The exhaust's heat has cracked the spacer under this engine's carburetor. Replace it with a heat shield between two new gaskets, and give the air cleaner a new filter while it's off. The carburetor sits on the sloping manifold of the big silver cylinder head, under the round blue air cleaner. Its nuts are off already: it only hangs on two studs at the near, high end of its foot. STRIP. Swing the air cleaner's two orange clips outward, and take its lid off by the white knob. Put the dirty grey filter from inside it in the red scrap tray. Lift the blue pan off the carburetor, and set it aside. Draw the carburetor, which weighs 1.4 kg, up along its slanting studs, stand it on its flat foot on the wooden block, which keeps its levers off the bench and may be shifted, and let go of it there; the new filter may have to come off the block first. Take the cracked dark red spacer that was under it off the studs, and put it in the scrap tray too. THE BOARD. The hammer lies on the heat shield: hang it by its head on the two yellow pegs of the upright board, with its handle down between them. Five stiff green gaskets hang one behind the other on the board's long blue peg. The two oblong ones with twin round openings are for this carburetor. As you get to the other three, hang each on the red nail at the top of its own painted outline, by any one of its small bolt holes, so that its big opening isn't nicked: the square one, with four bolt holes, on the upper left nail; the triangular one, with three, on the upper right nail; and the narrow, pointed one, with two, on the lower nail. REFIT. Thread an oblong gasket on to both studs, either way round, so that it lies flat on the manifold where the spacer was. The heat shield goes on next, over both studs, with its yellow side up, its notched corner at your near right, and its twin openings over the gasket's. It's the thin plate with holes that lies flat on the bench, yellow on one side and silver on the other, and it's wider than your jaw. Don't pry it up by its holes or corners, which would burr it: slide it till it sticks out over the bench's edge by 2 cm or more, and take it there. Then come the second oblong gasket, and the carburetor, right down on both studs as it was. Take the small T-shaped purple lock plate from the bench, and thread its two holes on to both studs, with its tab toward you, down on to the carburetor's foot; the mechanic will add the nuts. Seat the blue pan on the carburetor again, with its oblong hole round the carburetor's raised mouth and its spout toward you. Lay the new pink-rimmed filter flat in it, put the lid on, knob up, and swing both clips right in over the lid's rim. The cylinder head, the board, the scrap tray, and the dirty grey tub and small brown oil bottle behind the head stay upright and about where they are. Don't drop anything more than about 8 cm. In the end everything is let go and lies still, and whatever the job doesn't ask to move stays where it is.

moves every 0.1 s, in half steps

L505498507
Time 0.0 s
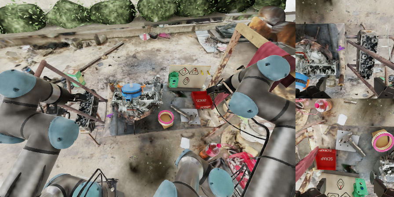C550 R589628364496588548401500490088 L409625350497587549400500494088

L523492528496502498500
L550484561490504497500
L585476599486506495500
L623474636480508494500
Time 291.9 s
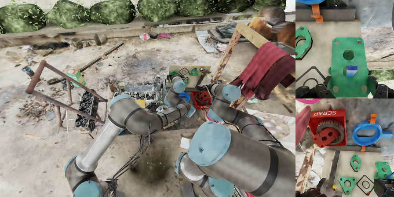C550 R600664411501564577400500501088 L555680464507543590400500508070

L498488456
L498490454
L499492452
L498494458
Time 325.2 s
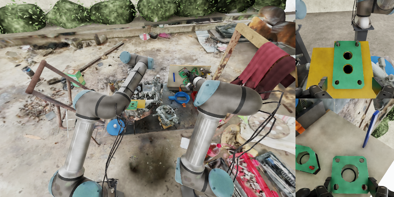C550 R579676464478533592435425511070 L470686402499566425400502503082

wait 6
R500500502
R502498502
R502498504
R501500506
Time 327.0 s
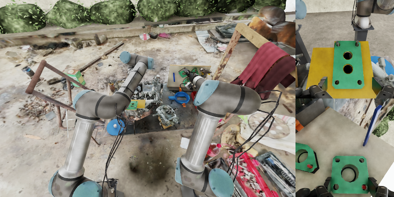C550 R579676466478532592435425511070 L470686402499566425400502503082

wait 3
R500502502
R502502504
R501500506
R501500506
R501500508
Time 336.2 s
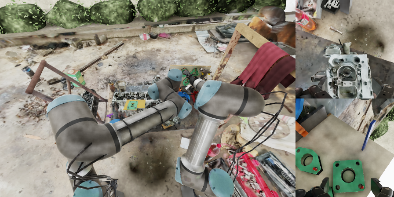C550 R579676459478532592435425511079 L534684374500600500409500458082

hold
hold
hold
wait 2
L500512502500498500493
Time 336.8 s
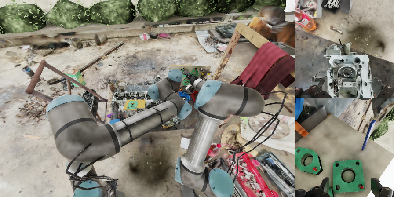C550 R579676459478532592435425511079 L534684374500600500409501458082

L500524502500498500493
L502534502500498500487
L500544502500496500487
L500546502500496500492
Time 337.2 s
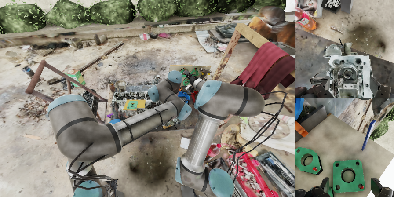C550 R579676459478532592435425511079 L534686374500600501409501457075

L500548500500498500493
L500548500
L500540500
L500534500
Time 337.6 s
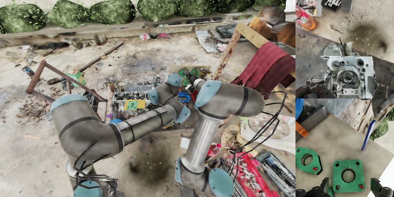C550 R579676459478532592435425511079 L534692374501600501410501457069

L500528500
L500520500
L500516500
L500510500
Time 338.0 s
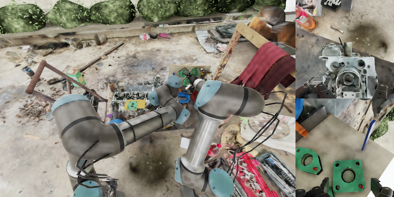C550 R579676459478532592435425511079 L534694374501600501410501457068

L500506500
L500504500500498502460
L500504500500498502460
L500504500500498502460
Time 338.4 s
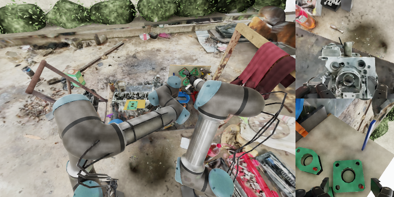C550 R579676459478532592435425511079 L534695374500600501410500456063

hold
L500500500500500500460
L498500500498500500460
L498500500498500500460
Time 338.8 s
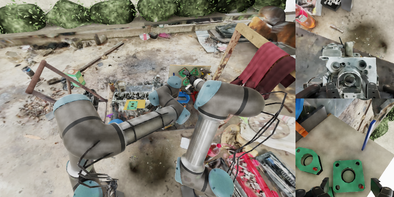C550 R579676459478532592435425511079 L535695374500600501410500456045

L498500500498500500460
hold
hold
hold
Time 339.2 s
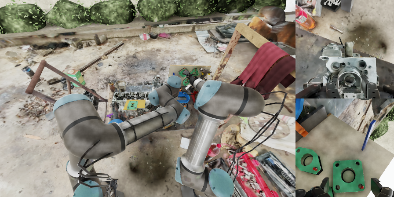C550 R579676459478532592435425511079 L535695374500600500410500456045

hold
L500488502
L500476502
L500474502
L504464502
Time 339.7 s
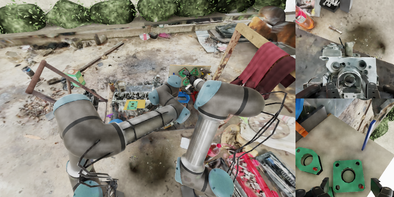C550 R579676459478532592435425511079 L534694374499600499410499456045

L504454502
L504448502
L504452502
L504450502
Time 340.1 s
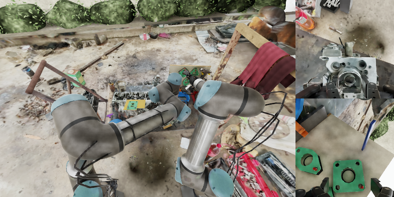C550 R579676459478532592435425511079 L534690374499600499410499456045

L504448502
L504456502
L504466502
L504476502
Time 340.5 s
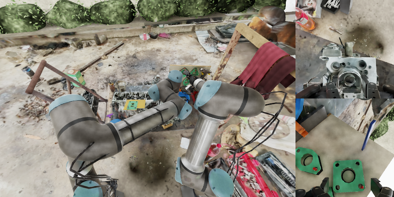C550 R579676459478532592435425511079 L534686374499600499410499456045

L504482502
L504488502
L504492502
L504498500
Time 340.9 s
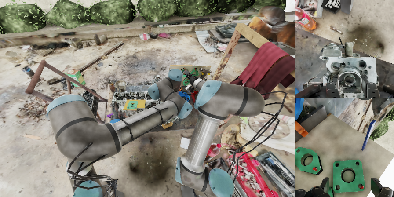C550 R579676459478532592435425511079 L534684374500600500410500456045

L502500500
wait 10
L500490498
L498478498498502500490
L498466498498504500490
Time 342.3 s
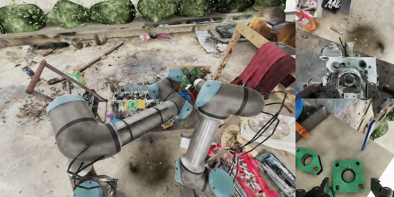C550 R579676459478532592435425511079 L534683374500600499410499456045

L498454500498506498490
L496448500496506498490
L496456502
L494456501496504498490
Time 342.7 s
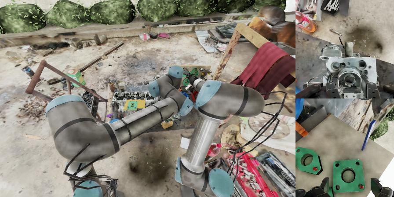C550 R579676459478532592435425511079 L534679373500600498409499458045

L492454503496504498490
L489450505496506498490
L491456505498506498490
L489454507496506498490
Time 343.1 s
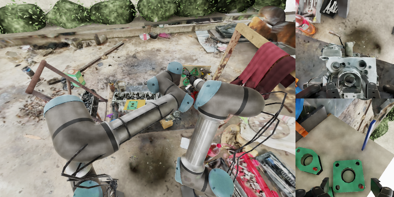C550 R579676459478532592435425511079 L533674374500600496408499461045

L487454509496506498490
L485452511496506498490
L485458511496506498490
L483458512496506498490
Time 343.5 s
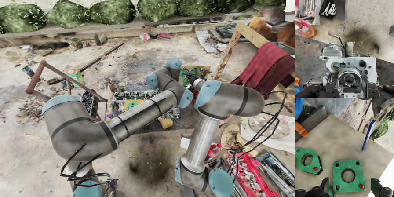C550 R579676459478532592435425511079 L531669375501600494407499463045

L483458514496506498490
L480456516494508497490
L483462514496506498490
L480462516494506497490
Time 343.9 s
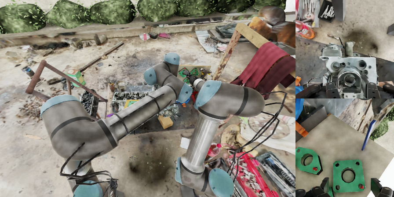C550 R579676459478532592435425511079 L529665376501600492406499466045

L478464518494508497490
L476464520494508497490
L478468518494508497490
L476468520494508497490
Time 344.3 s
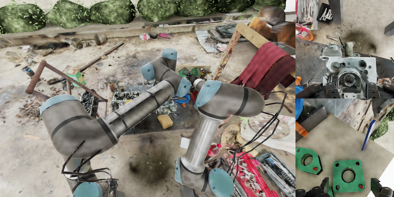C550 R579676459478532592435425511079 L527661378502599490405499469045

L474468520494508497490
L472468521494508497490
L476472520494506497490
L474472522494506497490
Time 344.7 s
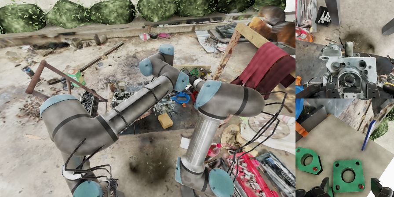C550 R579676459478532592435425511079 L524657380502599487404499472045

L474472522494506497490
L470472523494508497490
L474476520494508497490
L472476521494508497490
